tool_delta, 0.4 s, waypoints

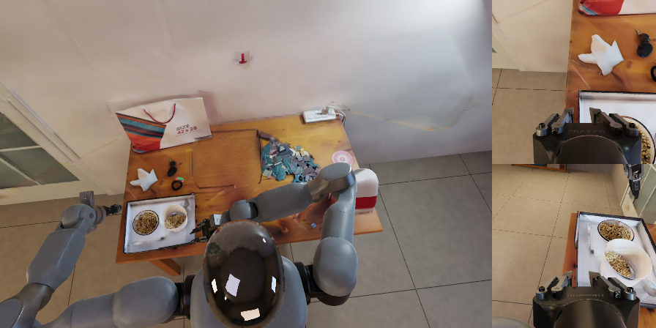R -253 1179 327, -75 66 -7, -18 -9 98, 28. L -592 1177 459, -2 88 48, 99 -5 14, 27. Camera 1303, -2 87 49, 100 3 0

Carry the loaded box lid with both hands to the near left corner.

R503501496500500500501 L500499500500500500501
